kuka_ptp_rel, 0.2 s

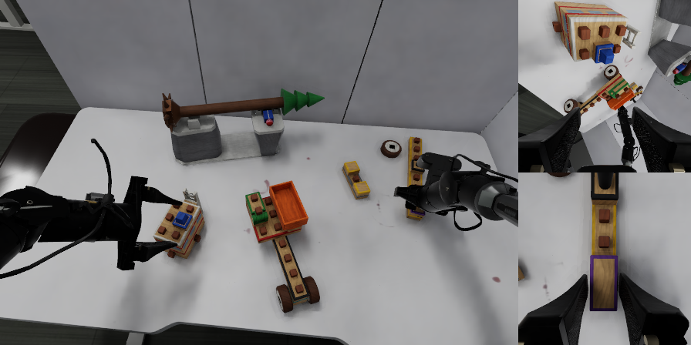R joints -2 115 -65 -10 23 14, 431 -341 32, 39 -7 -92, -16 -99 0, 37. L joints 0 65 -35 -54 49 -46, 245 171 186, 39 -61 -70, 86 -3 51, 65. Camera 13 -10 697, 57 6 -82, 11 -99 0

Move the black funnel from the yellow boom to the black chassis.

R: PTP_REL {A1 0.08, A2 -2.16, A3 -1.99, A4 1.36, A5 4.52, A6 -1.57}
R: GRIP(35.7)
L: GRIP(65.2)
